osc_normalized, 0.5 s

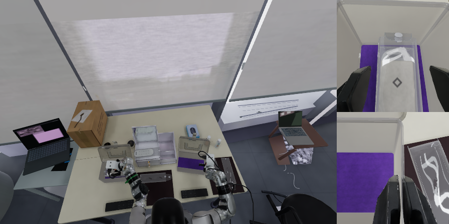R 330 -272 79, 63 -13 -76, -20 -98 0, 2. L 338 355 66, 6 74 -67, 100 -2 7, 62. Camera -46 6 1071, 65 -4 -76, -7 -100 0

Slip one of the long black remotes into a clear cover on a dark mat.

[-0.042, 0.009, -0.004, 0.000, 0.000, -0.047, 1.00, -0.086, -0.016, 0.307, 0.055, 0.003, -0.241, -0.54]
